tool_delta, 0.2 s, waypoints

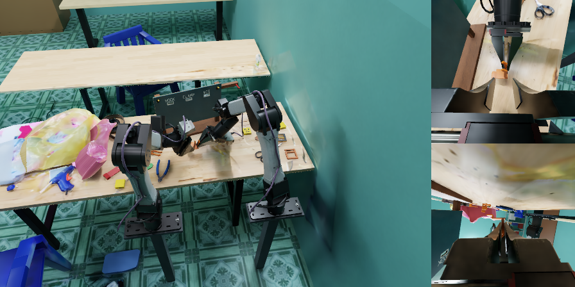R -70 909 873, -65 74 -18, 44 17 -88, 7. L -112 891 854, 76 44 49, 46 18 -87, 42. Camera 974, 0 72 70, 100 0 0

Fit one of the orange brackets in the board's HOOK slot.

R500499499501501499493 L499504514497502500499
